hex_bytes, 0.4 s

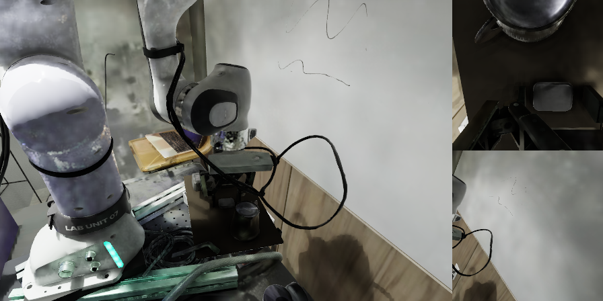R 0 432 478, -3 99 -10, -98 -5 -19, 64. Camera 499, 0 49 87, 100 0 0

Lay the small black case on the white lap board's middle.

82C7DB57E77A81F7FB469
